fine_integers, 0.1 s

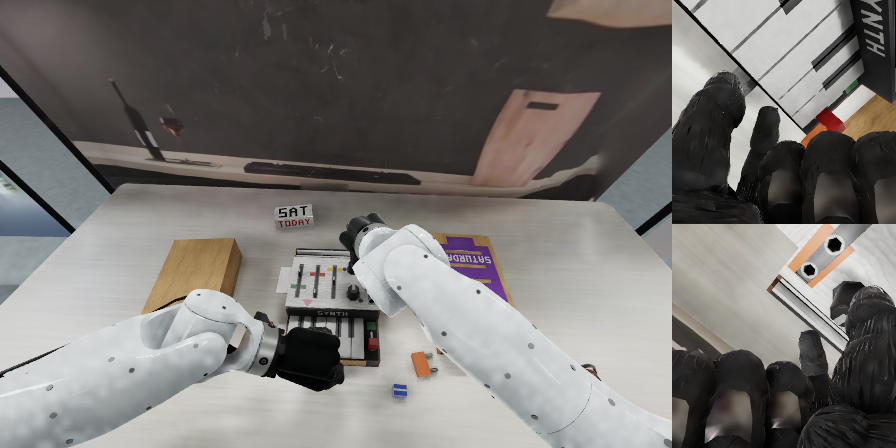R 495 -62 135, -2 12 -99, -100 0 2, 32, tips -8 -120 185, -11 -168 184, -4 -125 121, 9 -128 111, 20 -126 100. L 321 17 63, 3 -3 -100, 6 -100 3, 21, tips 4 124 185, -1 164 183, 1 124 124, 13 124 111, 23 124 101. Camera 162 -14 613, 67 1 -74, 1 -100 -1
49492,-6241,13550,-21612,21724,1545,3220,-809,-12013,18470,-1134,-16849,18416,-376,-12509,12078,875,-12752,11057,1985,-12562,10039,32060,1695,6289,31074,1012,444,2147,383,12427,18450,-134,16383,18292,112,12448,12399,1284,12441,11103,2331,12386,10132

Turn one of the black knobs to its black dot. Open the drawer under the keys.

51034,-4180,12722,-20997,22643,722,3759,-861,-11951,18494,-1134,-16849,18416,-376,-12509,12078,874,-12752,11055,1984,-12562,10038,30933,63,5245,31361,-623,1697,2513,438,12497,18410,-98,16319,18257,112,12448,12399,1284,12441,11103,2330,12386,10131
